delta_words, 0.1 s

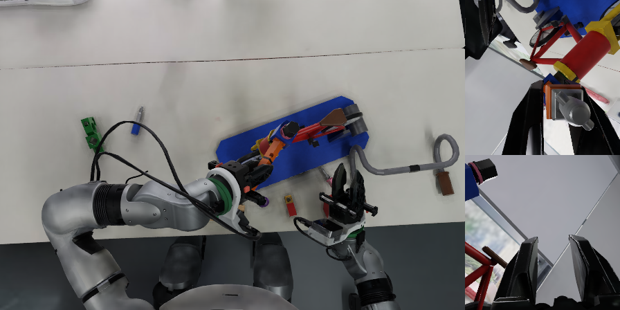R 190 661 68, -13 -67 73, 64 -62 -45, 23. L 45 651 77, 67 62 42, -75 57 34, 13. Camera 862, -1 99 15, 100 1 0

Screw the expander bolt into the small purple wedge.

R right 0 tipaway 0 open 1 L right 4 up 11 away 1 tipright 1 close 13
